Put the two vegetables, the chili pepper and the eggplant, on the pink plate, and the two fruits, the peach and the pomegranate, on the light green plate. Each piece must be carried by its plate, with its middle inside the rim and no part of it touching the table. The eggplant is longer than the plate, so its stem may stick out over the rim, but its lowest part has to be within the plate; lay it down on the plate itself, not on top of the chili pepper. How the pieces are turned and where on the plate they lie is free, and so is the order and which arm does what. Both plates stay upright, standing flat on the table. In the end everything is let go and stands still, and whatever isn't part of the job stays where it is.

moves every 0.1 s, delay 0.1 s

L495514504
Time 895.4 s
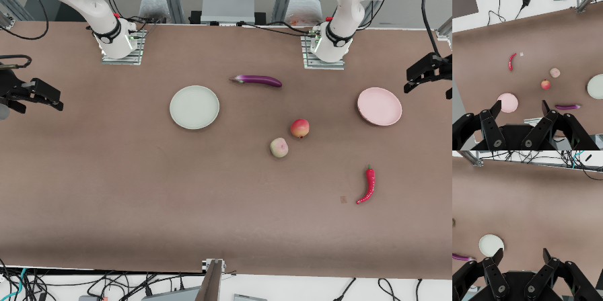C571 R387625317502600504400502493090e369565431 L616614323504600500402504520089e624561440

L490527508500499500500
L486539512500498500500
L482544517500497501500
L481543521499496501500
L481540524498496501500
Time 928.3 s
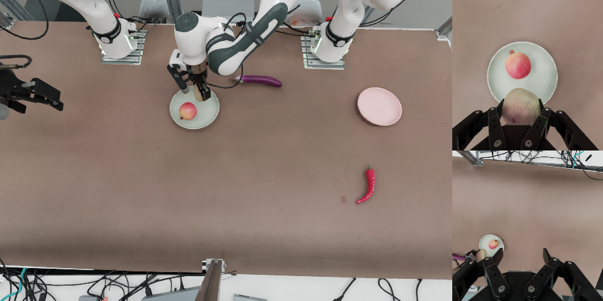C571 R387625317502600504400502493089e369565431 L472708384499600499447500584073e576592416

hold
hold
hold
hold
hold
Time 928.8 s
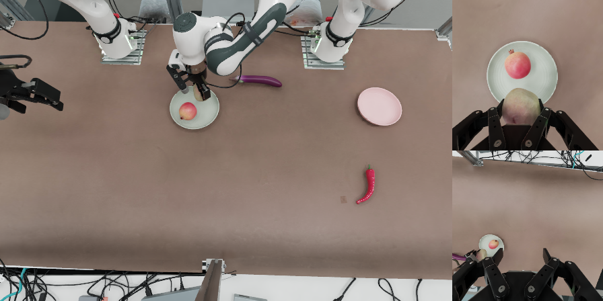C571 R387625317502600504400502493089e369565431 L472708384500600500446500584073e575592416

hold
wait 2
L500513504
L498523508
L498525509
L496528508
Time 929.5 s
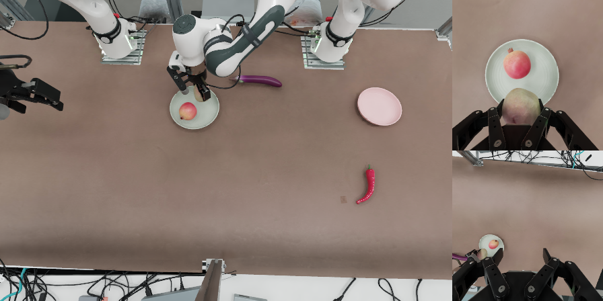C571 R387625317502600504400502493089e369565431 L472711385501600500446501584073e574594416

L497526504
L497523501
L497519499
L497516499
L496510499
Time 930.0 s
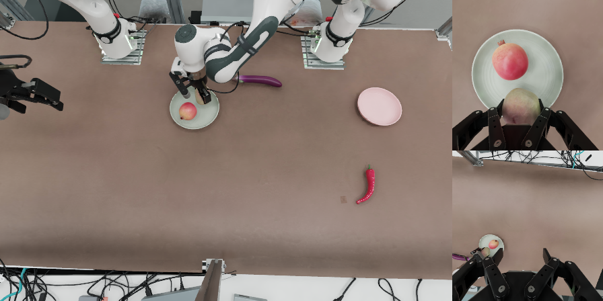C571 R387625317502600504400502493089e369565431 L472720387502600500446501584073e571598415

L496508499
L496507499
L496508499
L496510499
L496509500
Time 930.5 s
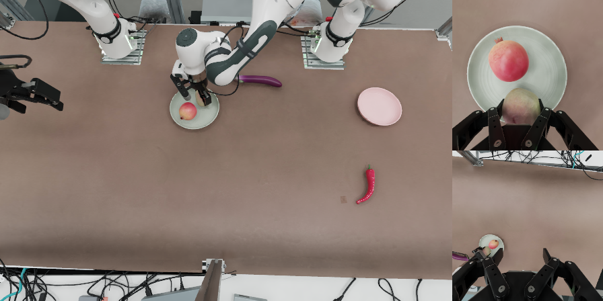C571 R387625317502600504400502493089e369565431 L472724387502600500446501584073e571599414

L496507500
L496504500
L496502499
L496501499
L497501499
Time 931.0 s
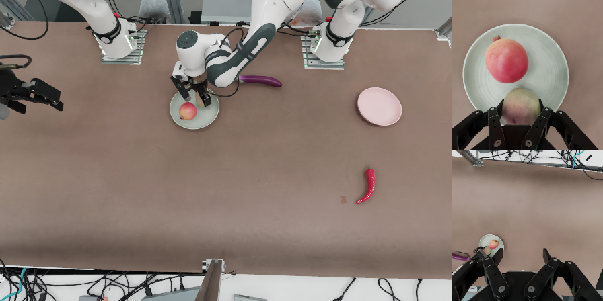C571 R387625317502600504400502493089e369565431 L472725387501600500446501584073e570600414

hold
hold
hold
hold
hold
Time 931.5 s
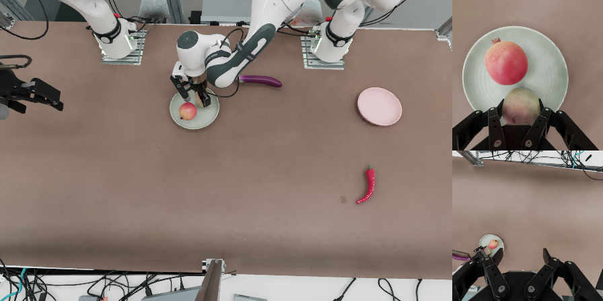C571 R387625317502600504400502493089e369565431 L471726386500600500446500584073e570601414

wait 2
L501499500500501500516
L501498500500501500516
L501495501500501500516
L501492501500500500513
L501468501
